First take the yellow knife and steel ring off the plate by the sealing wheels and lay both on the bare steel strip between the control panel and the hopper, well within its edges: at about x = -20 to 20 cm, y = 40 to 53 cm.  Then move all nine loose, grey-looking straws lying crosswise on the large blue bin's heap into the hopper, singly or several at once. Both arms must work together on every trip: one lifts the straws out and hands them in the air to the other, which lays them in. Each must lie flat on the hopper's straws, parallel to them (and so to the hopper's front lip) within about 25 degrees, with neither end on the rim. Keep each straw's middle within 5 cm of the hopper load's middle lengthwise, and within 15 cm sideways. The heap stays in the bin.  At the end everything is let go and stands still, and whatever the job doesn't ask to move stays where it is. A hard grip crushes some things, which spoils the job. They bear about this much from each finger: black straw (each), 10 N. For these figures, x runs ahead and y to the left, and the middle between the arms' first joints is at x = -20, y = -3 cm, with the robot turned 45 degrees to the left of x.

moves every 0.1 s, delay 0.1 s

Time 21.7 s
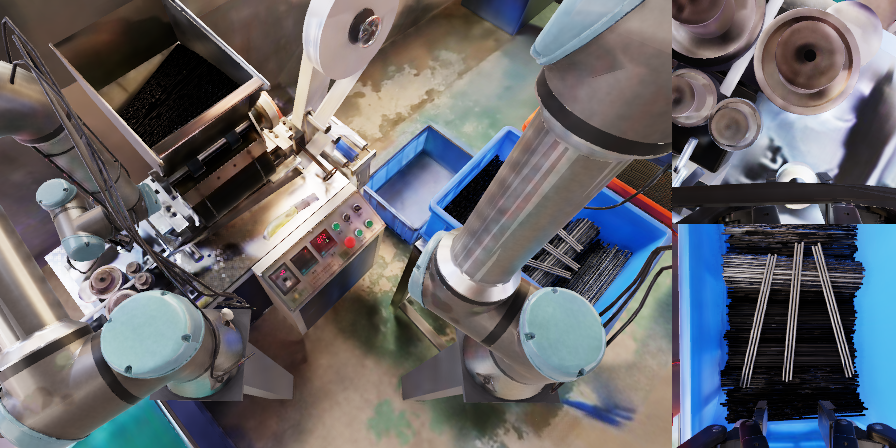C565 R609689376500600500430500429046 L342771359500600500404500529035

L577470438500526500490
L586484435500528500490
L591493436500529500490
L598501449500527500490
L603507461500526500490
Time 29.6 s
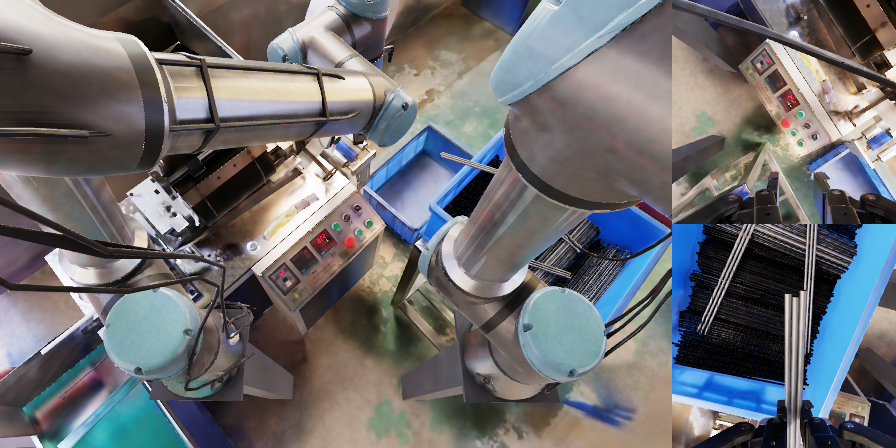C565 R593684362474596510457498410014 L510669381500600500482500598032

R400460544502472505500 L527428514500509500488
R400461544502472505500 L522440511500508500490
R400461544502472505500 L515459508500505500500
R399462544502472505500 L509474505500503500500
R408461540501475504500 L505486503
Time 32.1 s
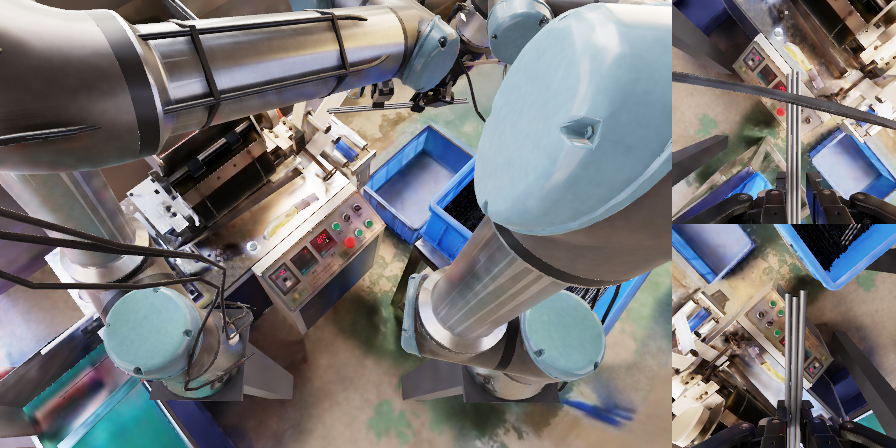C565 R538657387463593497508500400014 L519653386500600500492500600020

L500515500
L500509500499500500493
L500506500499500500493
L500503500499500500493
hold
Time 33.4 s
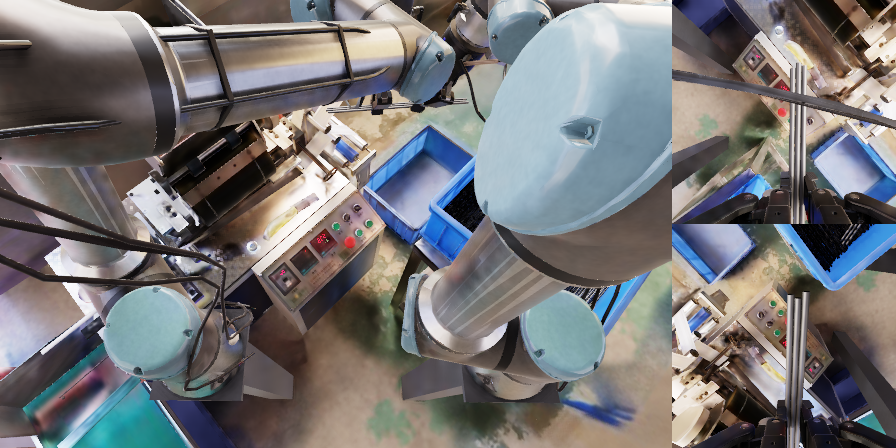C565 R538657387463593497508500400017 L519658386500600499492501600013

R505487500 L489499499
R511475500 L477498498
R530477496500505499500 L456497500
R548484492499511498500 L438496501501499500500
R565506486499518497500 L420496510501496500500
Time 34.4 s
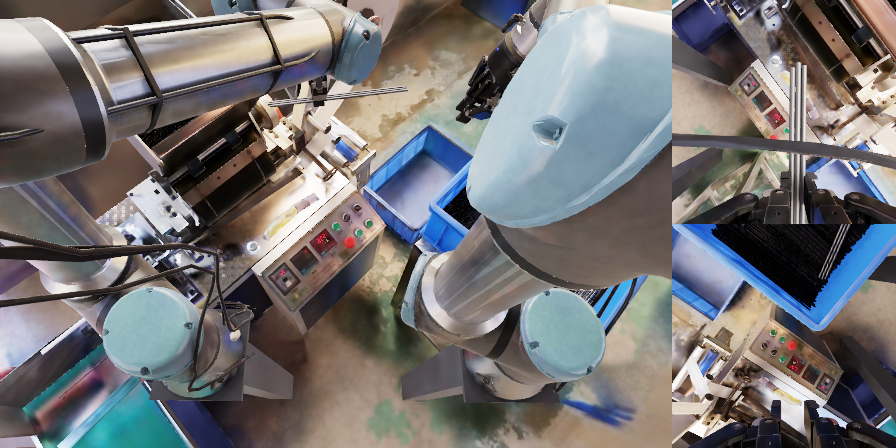C565 R563660382467594504484499401026 L487657392500600500485500599013

R591557473497530496500 L391500539500489500500
R591558472497530496500 L391500539501489500500
R591558472497530496500 L392501540501489499500
R590558472497530496500 L392501540501490499500
R590558472498530496500 L392501540501490498500
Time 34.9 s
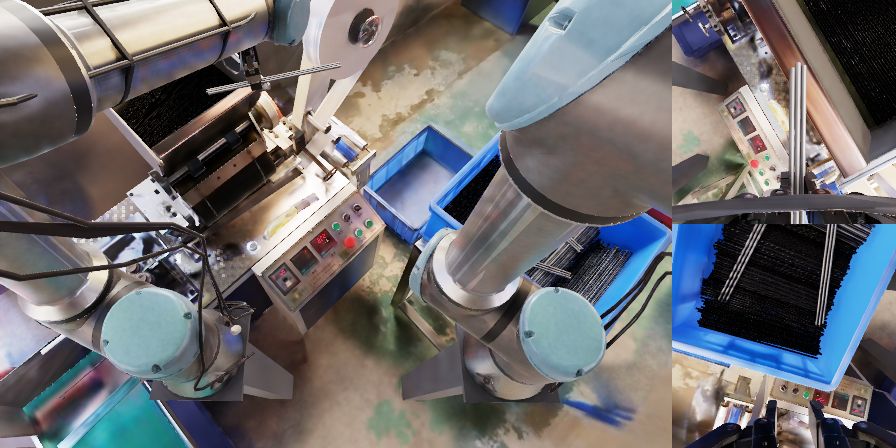C565 R591677375473596511455498411030 L454657403500600500474500596013

R590558472498530496500 L392501540501491498500
R590559472498530496500 L392502540501491498500
R590559472498530496500 L391502541501492498500
R585565473498528496500 L391502540501492498500
R581571475498526497500 L392502540501492498500
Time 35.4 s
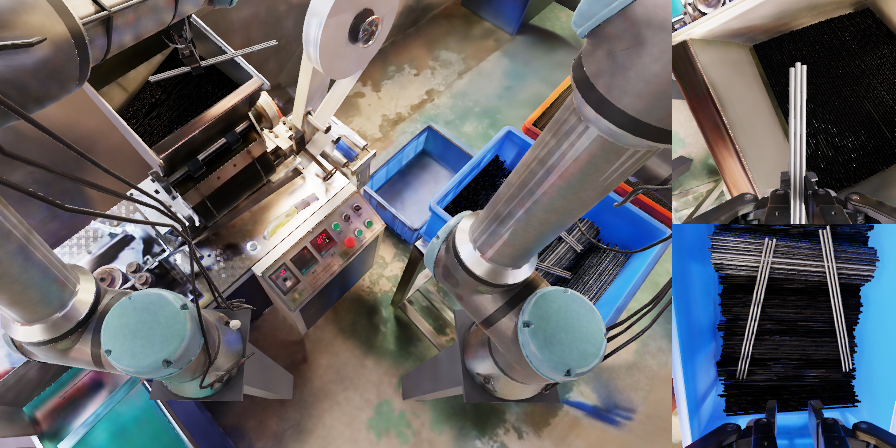C565 R619694368482597516429499429030 L422657415502600501464500593013

R566582480498522497500 L398502537501493498500
R553591484498517498500 L405502535501493498500
R537592490499512499500 L422502529500495498500
R523590495499507499500 L436502524500496499500
R513578497499504500500 L457502516500497499500
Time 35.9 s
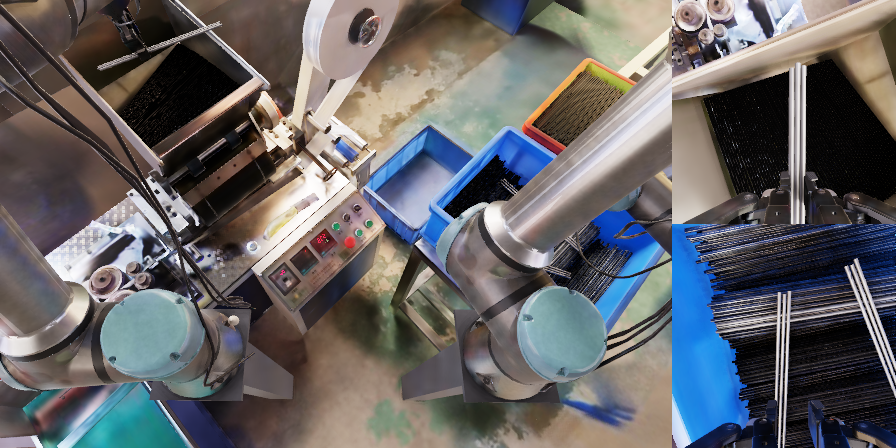C565 R638718363489598518416500446030 L392657426504600502458500591013

R507565499 L473502509
R503545499 L486501505
R501529499 L493501502
R500516499 L497500501
R500508499
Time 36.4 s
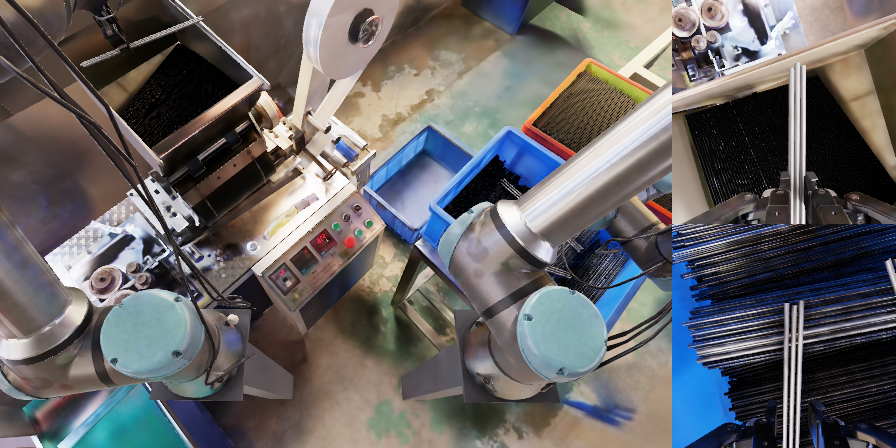C565 R640736362489598517415500448030 L384658429504600502456500590013

R500504499
R500502500
R500502500
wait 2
R499509500 L501514500501498499500
R499517500 L501527499501497498500
R498522501 L502549498502494497500
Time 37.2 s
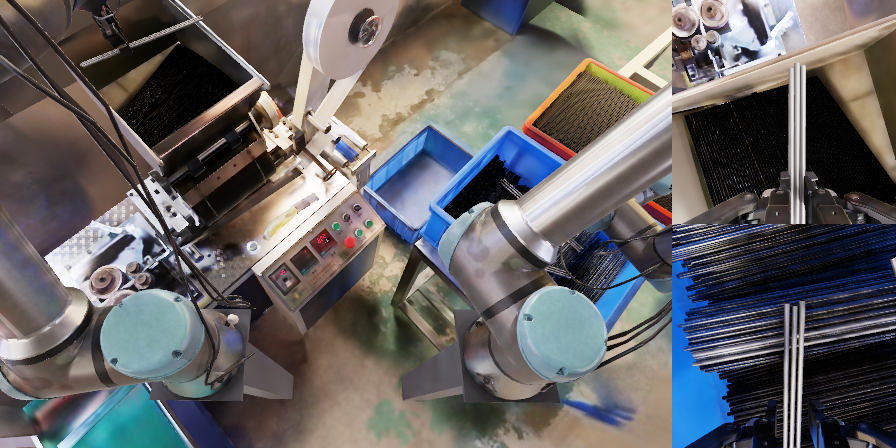C565 R640738362489598517415500448030 L384658429505600502455500589013

R498524502 L502566497503492495500
R498519502501500500492 L503573496503490495500
R498513502501500500492 L503575496503488495500
R498508501500500500492 L503571495502486497500
R499504501 L503566494501484498500
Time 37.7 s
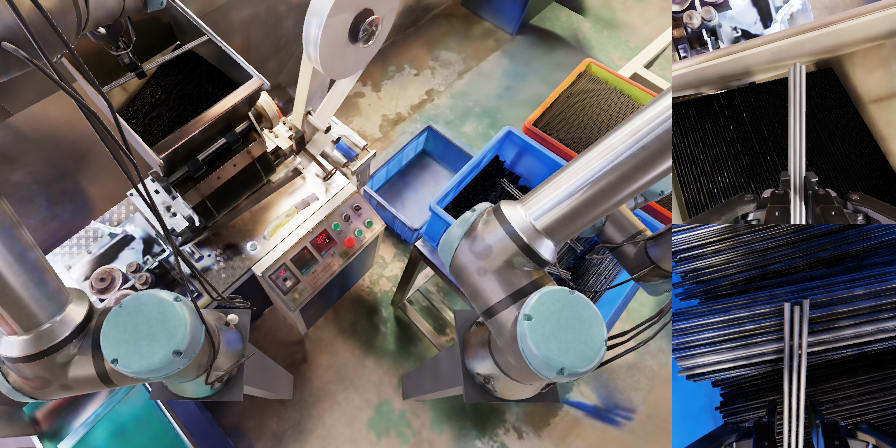C565 R640743363489598518415500448026 L384677429509599505448500585013

R499502500 L503557494501485499500
L503549495500485499500
R499501500500500500492 L503535496500489499500
R499501500500500500492 L502522497500493500500
R499501500500500500492 L502513498500496500507
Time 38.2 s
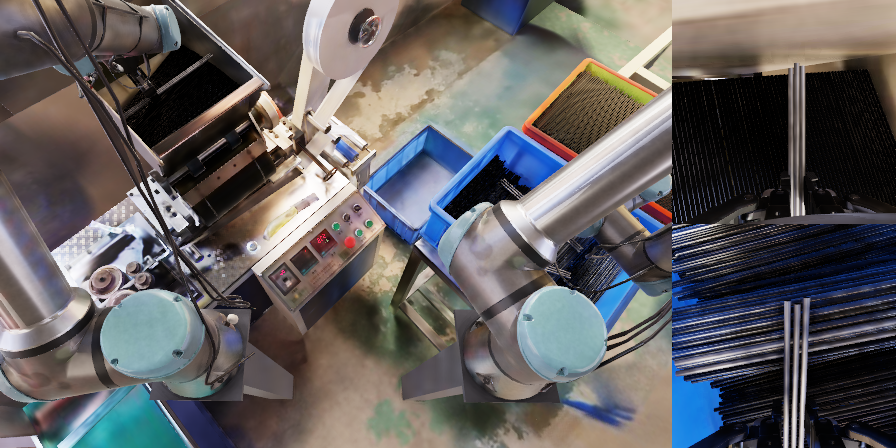C565 R640744363489598518415500448021 L385693427509599508436500577013

L502507499500498500507
L501504500500499500507
L501502500500500500507
hold
hold
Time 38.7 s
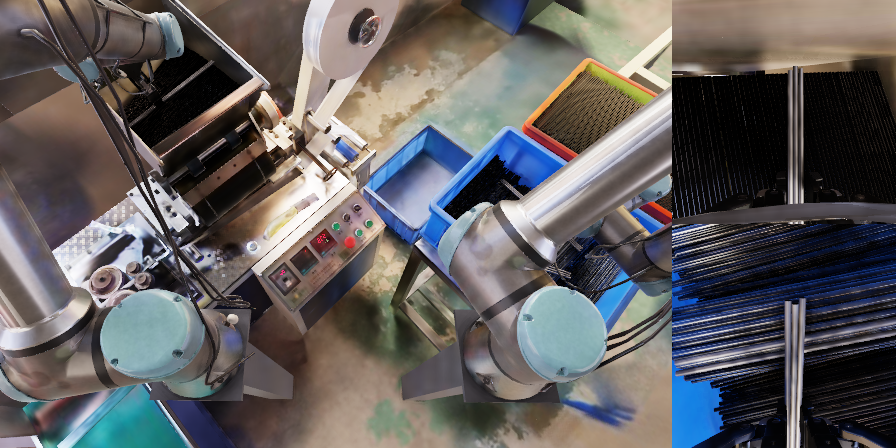C565 R640744363490598518415500448014 L385695427509599508434500575020

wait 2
R501489498 L503486499499501501500
R502477496 L505473498498501502500
R505455492 L507449496497502503500
R509436489 L509428496497503505500
R510417485 L514412494496505506500
R510403483 L519401492496506507500
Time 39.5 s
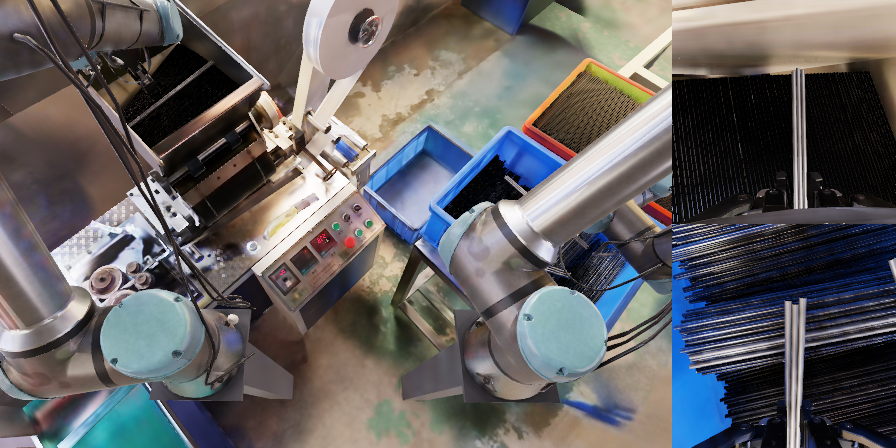C565 R640735361489598517415500448014 L387686426507600505436501576020

R497396486501496500500 L535403486496508506500
R483394490501492501500 L549407482496509506500
R457406500502485502500 L568427476497511504500
R436419510502479503500 L583444472498512503500
R417434519502474503500 L593463468499513502509
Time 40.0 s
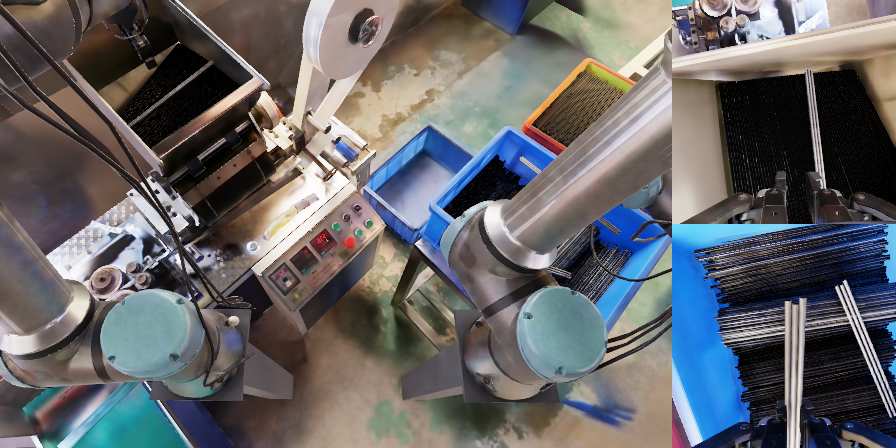C565 R638706358487598517418499443014 L399659423501600501442500582020

R405445525502471504500 L600476466499513501509
R399452528503469504500 L603484465500513501509
R396456529503468504500 L605489464500513501509
R394458530503468504500 L606491464500513501500
R394459530503468504500 L606492464500513500500
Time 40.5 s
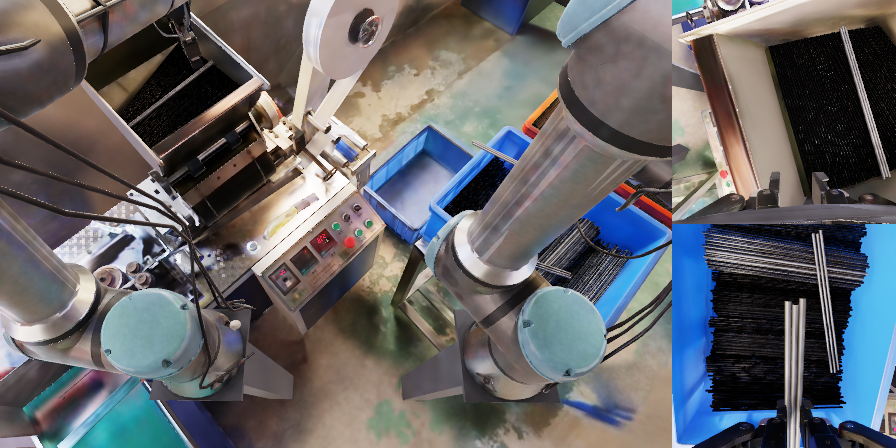C565 R610689365478597514438498421014 L429651413500600500454500589029

R394459531503468504500 L606493464500513500500
R394459531503468505500 L606493464500513500500
R394459531503467505500 L606493464500513500500
R394459531503467505500 L607493464500513500500
R394459531503467504500 L607493463500513500500
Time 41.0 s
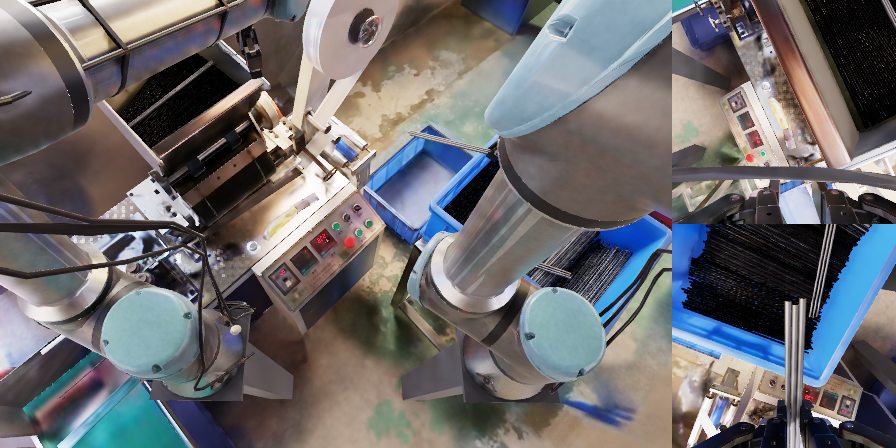C565 R578678374470595508468498405014 L461650404500600500467500594029

R394459531503468504500 L607493463500514500500
R402458529502471504500 L607493463500514500500
R411457527502474504500 L607492464500514500500
R432458523501481503500 L600492467500512500500
R451460519501487502500 L594494469500511500500
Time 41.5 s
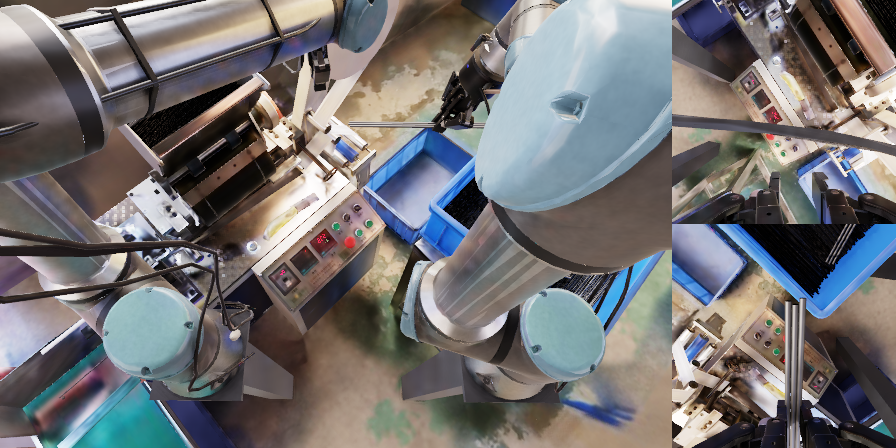C565 R548666383464593500499499400014 L494648393500600500481500598029

R469470513501493501500 L578495474500509500500
R483480508501496500500 L565496478500508500500
R491488505 L545497485500505500500
R496493503 L528498490500503500500
R498496502 L515498495
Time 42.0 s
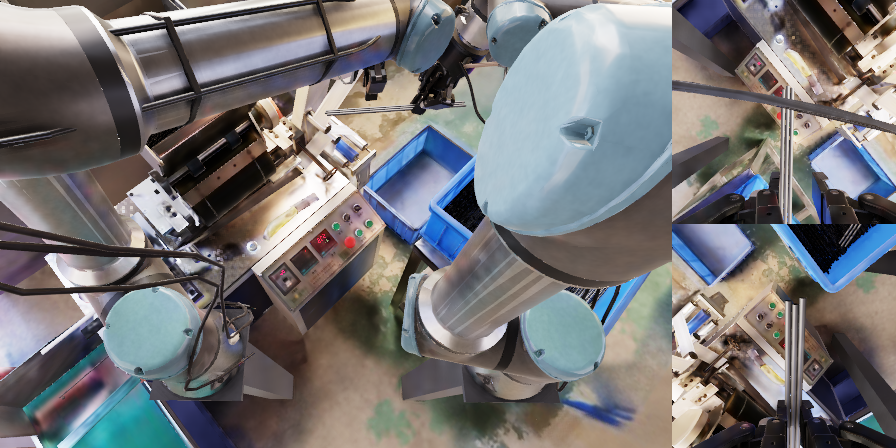C565 R538658386464593497508500400014 L516647386500600500491500600029

R499497501 L507499497
R500498501 L503499499
R500498501
R500498501
R500498501
R500498501
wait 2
L500510500500500500492
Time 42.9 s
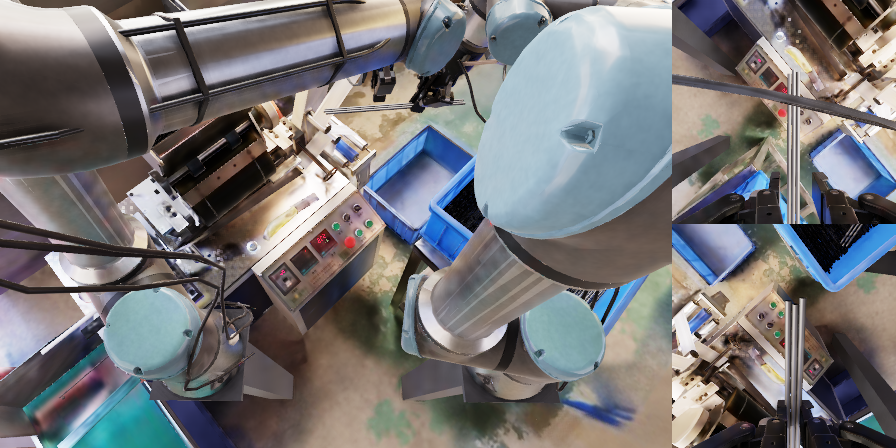C565 R538657387464593497508500400014 L519646385500600500492500600029

L500520500500500500492
L500528500500500500492
L500534499
L500533499
L500530499
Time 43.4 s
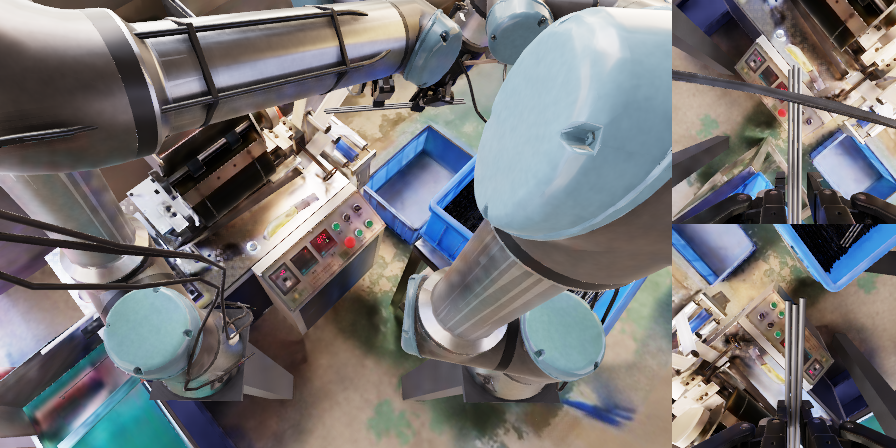C565 R538657387464593497508500400014 L519652386500600500491500600021

L500522500
L499515500
L499509500500501500492
L499505500500501500492
L499503500500501500492
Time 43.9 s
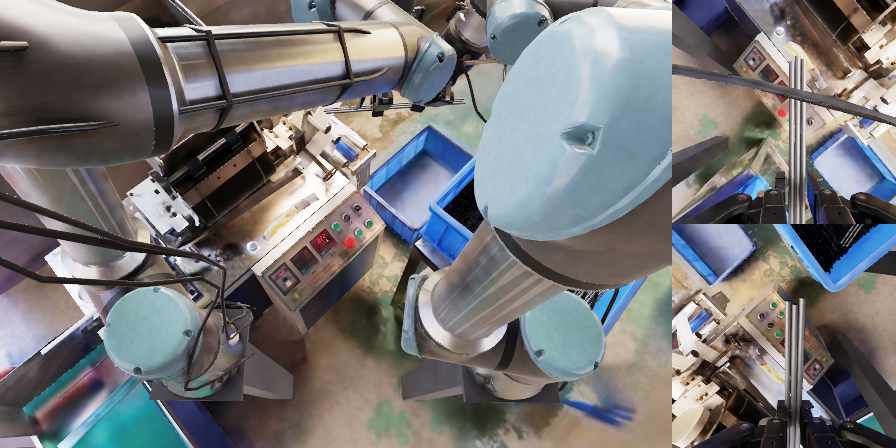C565 R538657387464593497508500400014 L519658385500600500492500600021

hold
hold
hold
hold
hold
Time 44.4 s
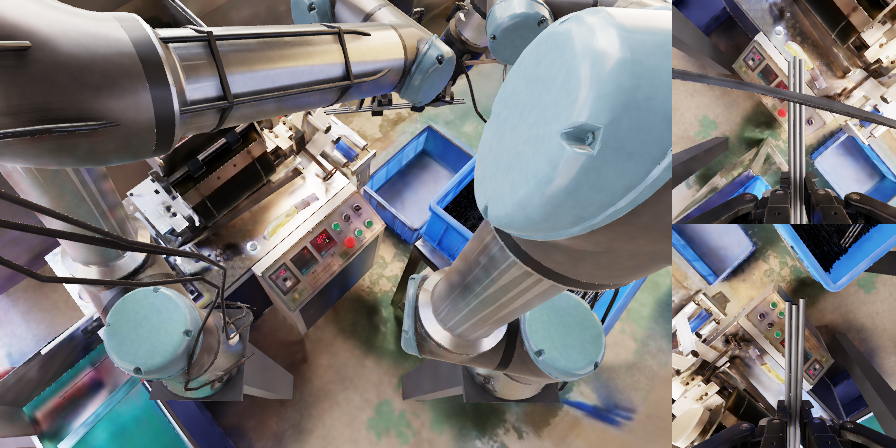C565 R538657387464593497508500400014 L519658385500600500492500600013

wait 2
R500500500500500500509
R500500500500500500509
R500500500500500500509
R500500500500500500509
R506487500 L490499499
R512474500 L479498498
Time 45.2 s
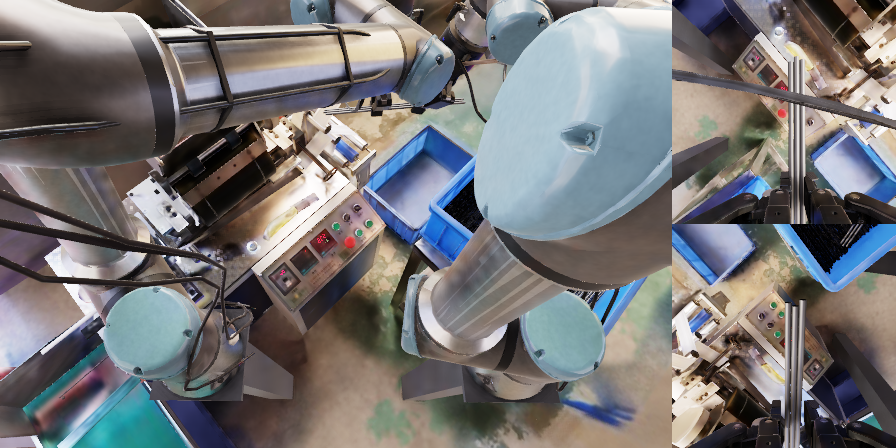C565 R538657387464593497508500400023 L519658385500600500492500600013

R530479490500504499500 L459497499500499500500
R547487481500507498500 L443494500
R561511469499511497500 L426495508500496500500
R571531459499513497500 L413495516501494500500
R576546453499515496507 L405496524501492500500
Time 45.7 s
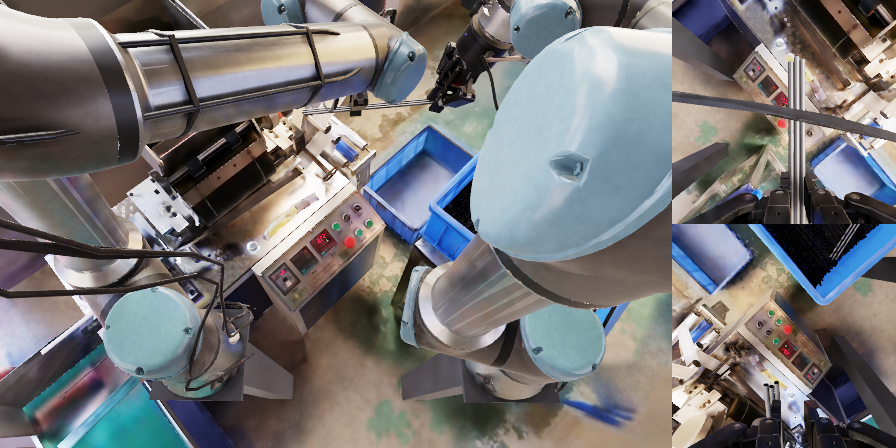C565 R548654383465594499503500400023 L506658386499600499491501600013

R579555450499515496507 L400497529501491499500
R579559449499516495507 L398497533501490499500
R580561448499516495507 L397498534500489499500
R580562447499516495500 L397498535500489499500
R580562447499517495500 L397499536500489499500
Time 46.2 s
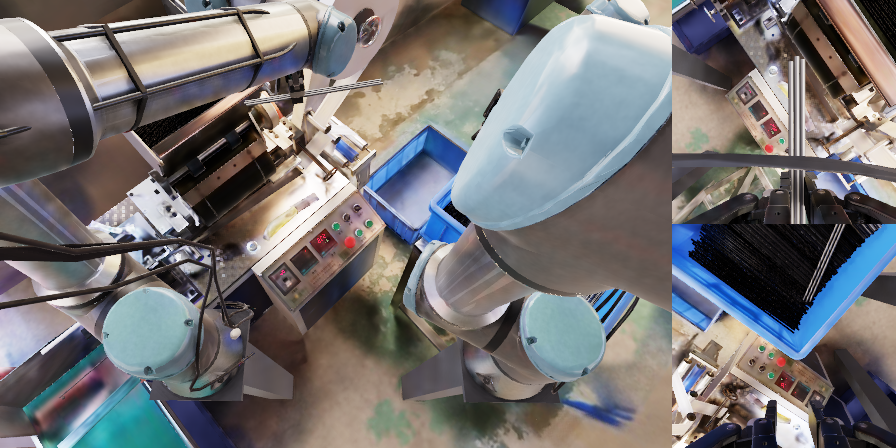C565 R572670369469595503488499401030 L476657394500600500481500598013

R580562446499517495500 L397499536501490499500
R580562446499517495500 L397500536501490499500
R579563446499517495500 L396500537501490499500
R579563446499516495500 L396500537501491498500
R575568448499516495500 L396501537501491498500
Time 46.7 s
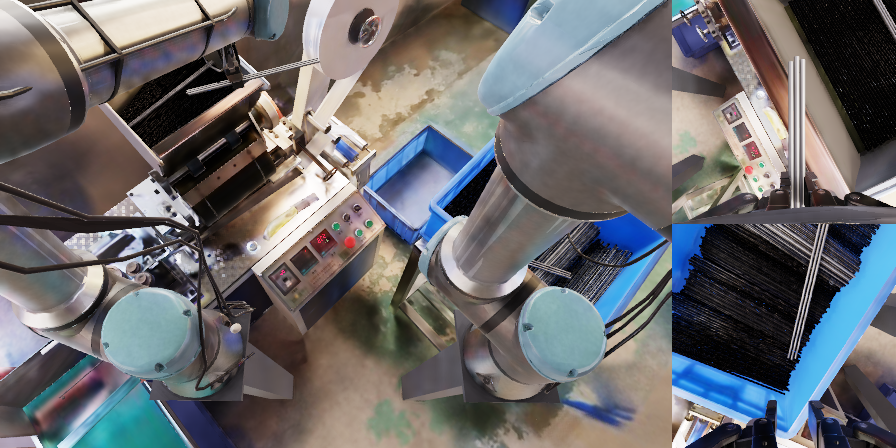C565 R597689354475597507470499405030 L445657405501600500470500595013

R572572450499515496500 L396501537501491498500
R559583457499512496500 L397501537501492498500
R547592463499510497500 L397501537501492498500
R529594473500507498500 L404502534501492498500
R516593481500504499500 L411502531501493498500
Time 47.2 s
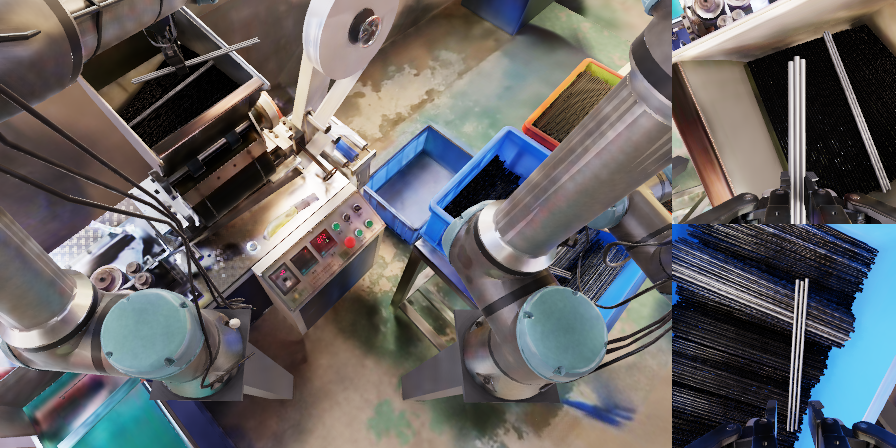C565 R617712340480598509457500410030 L414657416502600501462500592013

R506580487 L427501525501494498500
R501568492 L441501521501495498500
R499547495 L460500514500497499500
R499529497 L475500509
R500516499 L487500505
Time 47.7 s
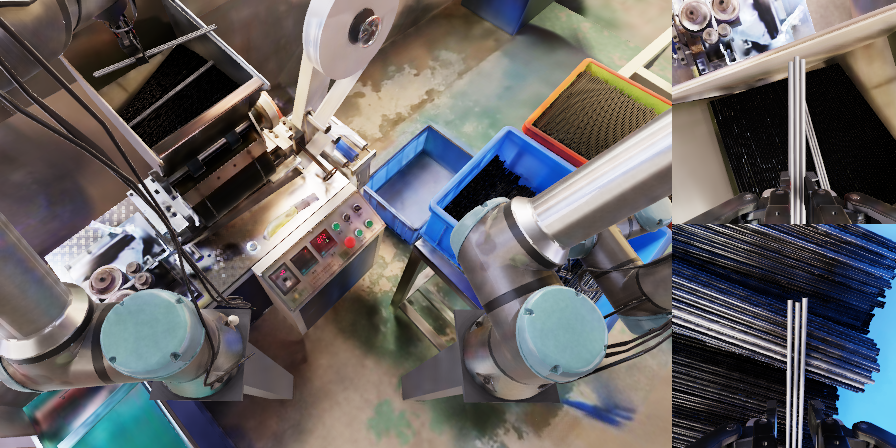C565 R620735336481598510455500411030 L393658423504600502456500590013

R500508499 L494500503
R501504500 L497500501
R501502500
hold
hold
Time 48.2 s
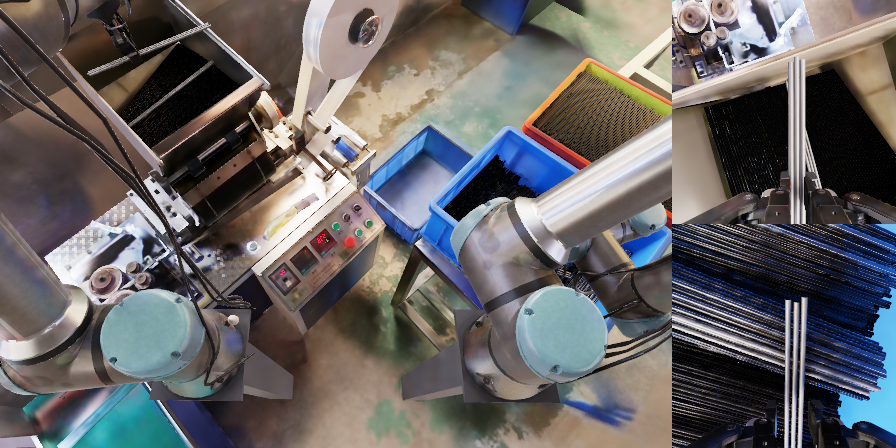C565 R619738336481598510455500411030 L390658424504600502455500590013

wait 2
R499508500 L502512500501498499500
R497516500 L503525499502497498500
R495521500 L503545499503494496500
R495523501 L503562498503492495500
R495518501500500500492 L503569498503489495500
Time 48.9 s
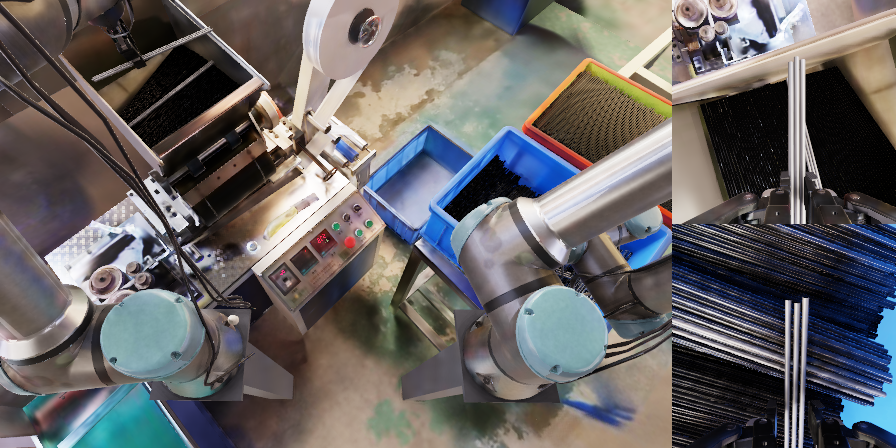C565 R619741336481598510455500411030 L391663424506600503454500589013

R496512501500500500492 L503571497502488495500
R498507501500500500492 L503567496502486496500
R498504501 L503563495501484497500
R499502501 L503555495501485498500
L503548496500485499500
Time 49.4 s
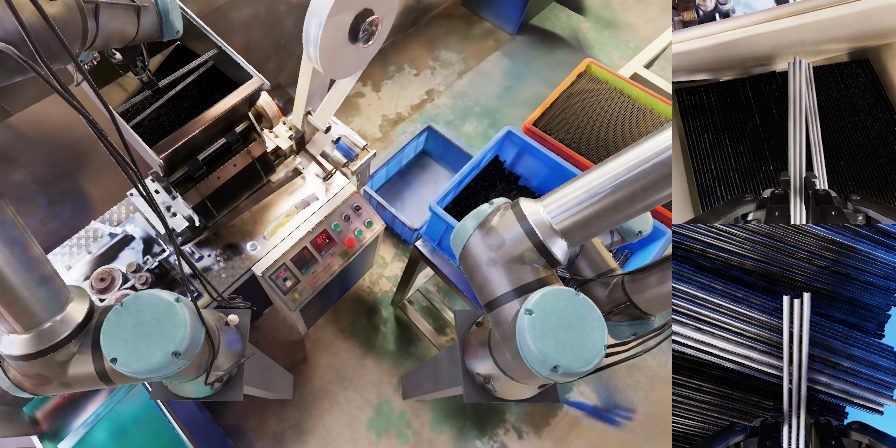C565 R618744336481598510455500411021 L392683423510599507443500582013

R499500500500500500492 L502534497500489500500
R499500500500500500492 L502522498500493500500
R499500500500500500492 L502513499500496500507
L501507499500498500507
L501504500500499500507
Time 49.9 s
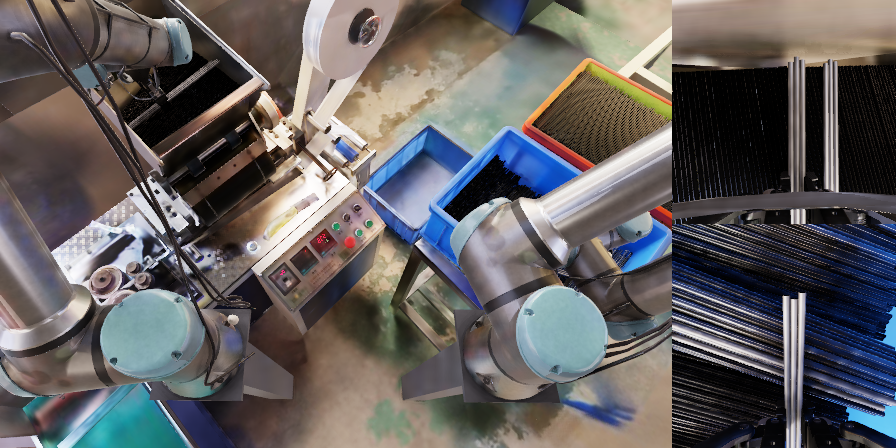C565 R619745336482598510454500411014 L392693422509599508434500575013

L501502500500500500507
hold
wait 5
R502489499 L502486499499501501500
R504478498 L504472498498501502500
R509458496 L507447496497503504500
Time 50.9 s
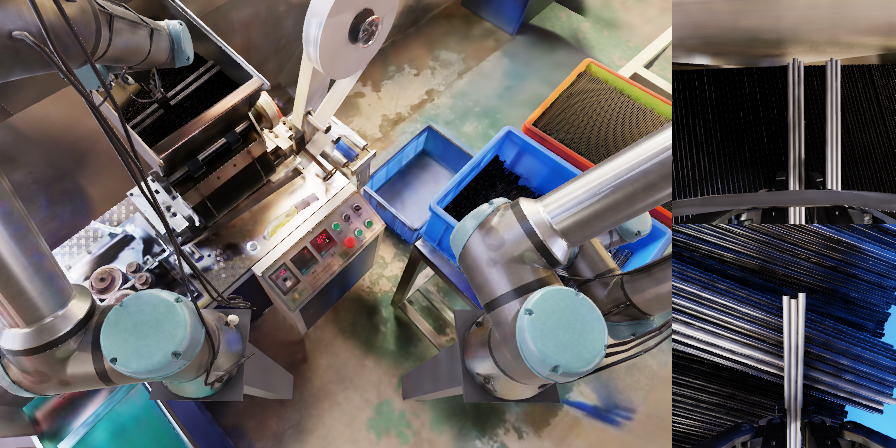C565 R618744336481598510455500411014 L392693422509599508434500575020

R513441494 L510426496497504505500
R516422492 L517410493496505506500
R517408491 L523400490495507507500
R508400496500498500500 L541404485496509506500
R498395502500496501500 L558412480496511506500
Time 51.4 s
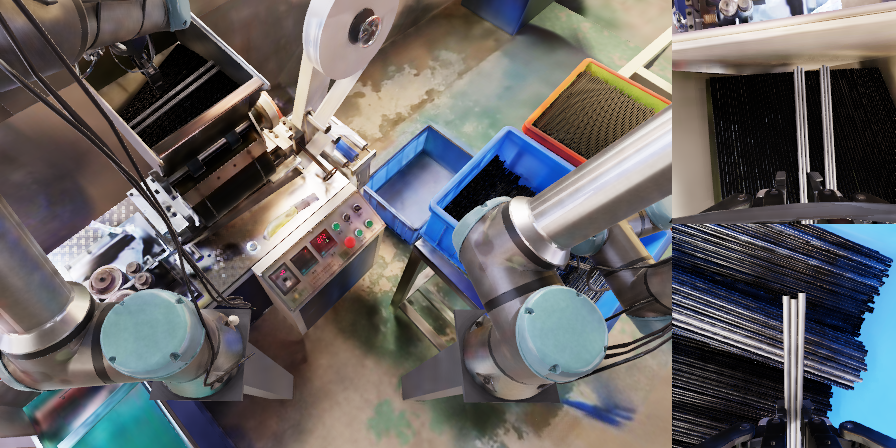C565 R622726335481598510455500411014 L397672420504600503438500578020

R475404516500493502500 L576432475498512504500
R456414528501490502500 L590451471499513503500
R437429539501487503500 L599468469499514502500
R425441547501486504500 L605480467500514501500
R418449551501485504500 L607486466500514501500
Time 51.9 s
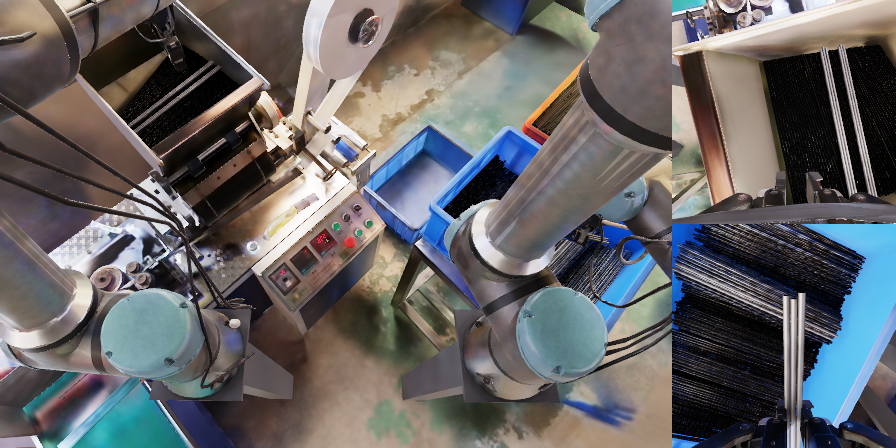C565 R614699340478597508462499408014 L420653414500600500449500586020

R414454554501484504500 L609489466500514500500
R412456555501484504500 L609490466500514500500
R411457555501484505500 L609491466500514500500
R410458555501484505500 L609491466500515500500
R410458555501483505500 L610492465500515500500
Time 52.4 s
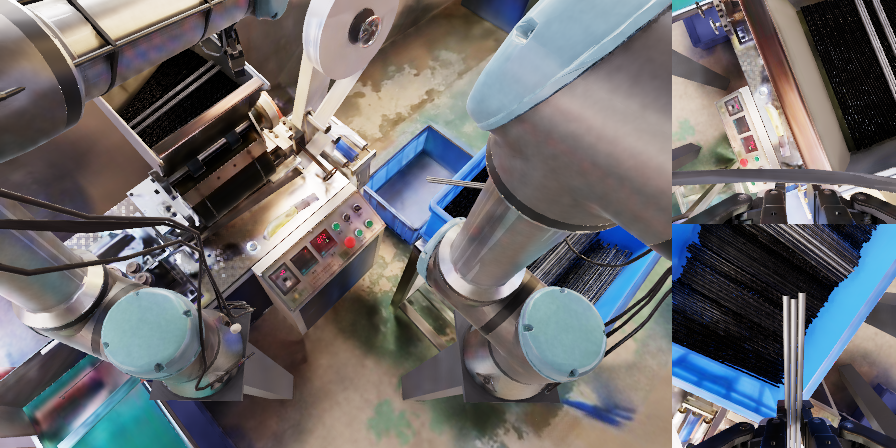C565 R588685356473596505478499403014 L453650404500600500462500593020

R410458556501483505500 L610492465500515500500
R409459556501483505500 L610492465500514500500
R409459556501484505500 L610492466500514500500
R410459556501484505500 L610491467500514500500
R418458551501486504500 L604492468500514500500
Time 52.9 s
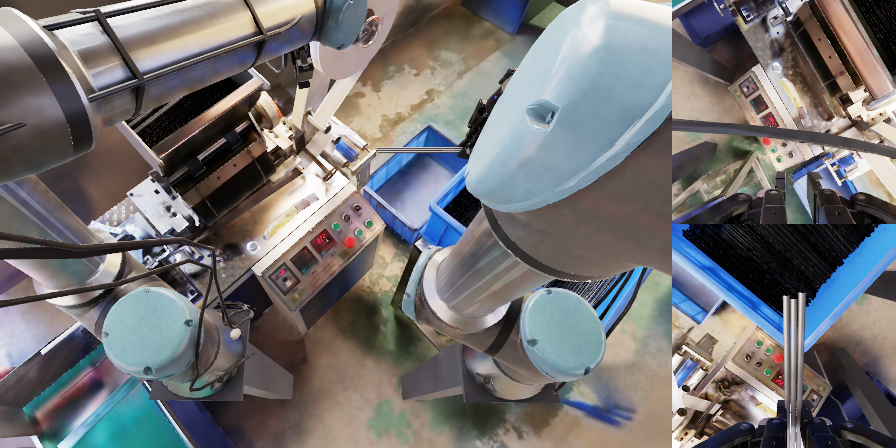C565 R561673373467594501495499400014 L486648395500600500477500597020

R426457546501487504500 L598493470500513500500
R444459536501491503500 L582494475500511500500
R459461527501494502500 L568495479500509500500
R474471518501497501500 L546496486500506500500
R485481511 L528497491500503500500
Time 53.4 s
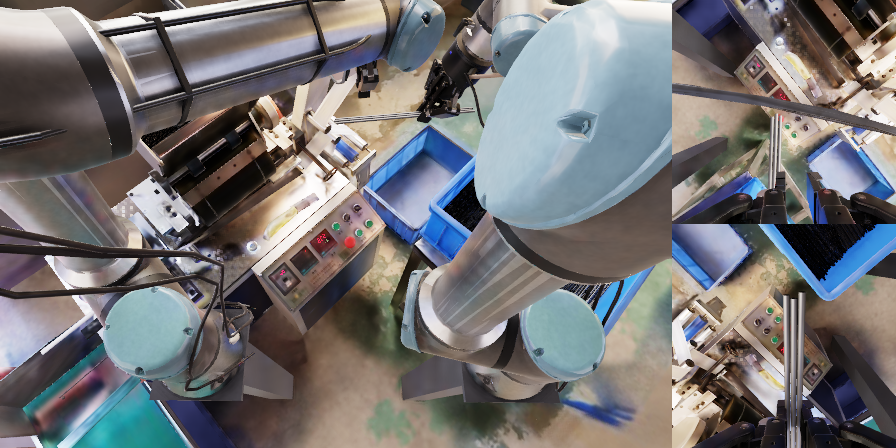C565 R541661385464593497507500400014 L514647387500600500490500599020

R493489506 L515498495
R497494503 L507498498
R499497502 L503499499
R500498502
R500498501
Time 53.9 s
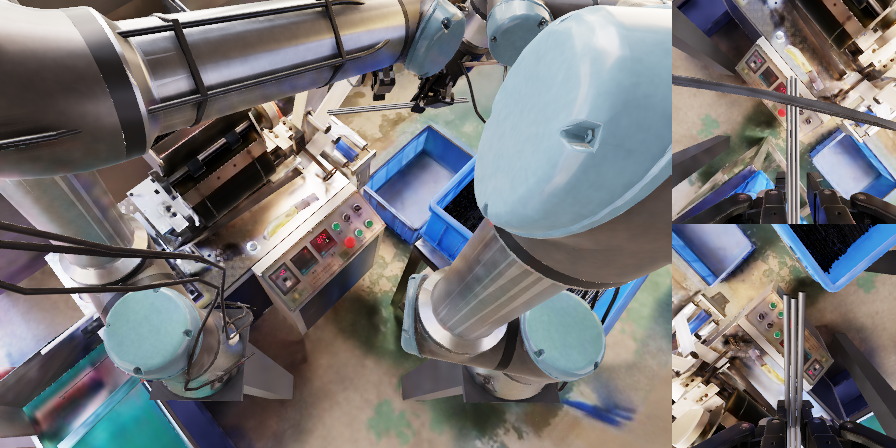C565 R538657387464593497508500400014 L519646385500600500492500600020

R500498501
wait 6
L500509500
L500519500
L500527500
L500533500
L500532500
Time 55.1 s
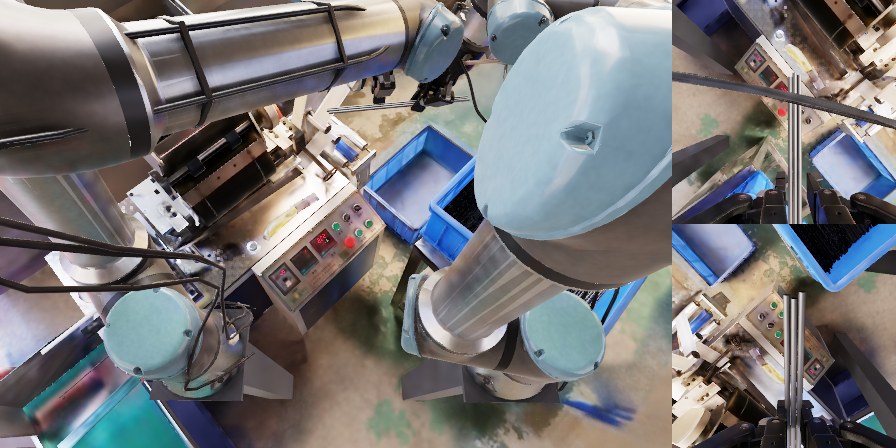C565 R538657387464593498508500400014 L519649385500600500492500600020

L500530500
L500522500
L500515500
L500509500500500500493
L499506500500500500493
